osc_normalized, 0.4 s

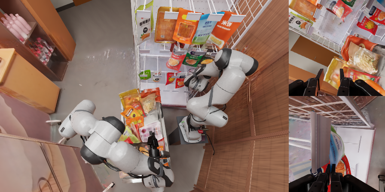R 465 -535 92, 42 -6 -91, -91 3 -42, 5. L -84 -62 272, 99 2 -12, -9 -48 -87, 35. Camera -244 9 1275, 42 -3 -91, -5 -100 1

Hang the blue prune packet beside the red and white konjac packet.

[0.038, -0.002, 0.081, 0.036, 0.096, -0.145, 1.00, 0.000, 0.000, 0.000, 0.000, 0.000, 0.000, 0.22]
